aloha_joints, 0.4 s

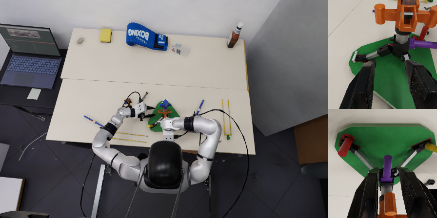R joints -123 -37 106 -18 0 -7 58, 244 3 109, 24 4 -97, -16 99 0, 23. L joints -48 64 -53 7 -57 0 -48, 313 78 103, 24 -89 -39, -97 -26 -1, 34. Camera -13 14 1079, 33 1 -94, 6 -100 1
[-0.839, 1.123, -0.921, 0.128, -0.990, -0.007, -0.835, 0.41, -2.138, -0.644, 1.844, -0.317, 0.008, -0.115, 1.017, 0.28]

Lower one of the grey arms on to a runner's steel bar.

[-0.746, 1.110, -0.888, 0.014, -1.075, 0.068, -0.443, 0.42, -2.138, -0.644, 1.844, -0.316, 0.008, -0.115, 1.017, 0.29]
